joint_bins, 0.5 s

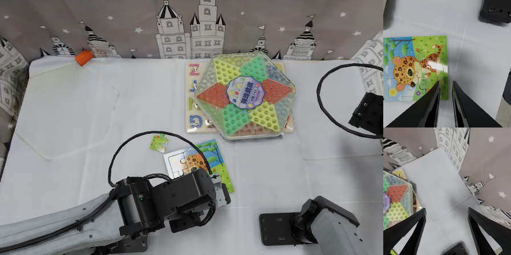R joints -33 56 50 -54 -1 -2, 206 -361 169, 43 -26 -86, -51 -86 0, 76. L joints -71 60 25 -30 2 4, 67 19 41, 11 -40 -91, -97 -25 0, 24. Camera 10 38 684, 35 -3 -94, -4 -100 1

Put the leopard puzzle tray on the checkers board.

128 128 128 128 128 128 194 128 128 128 128 127 126 58
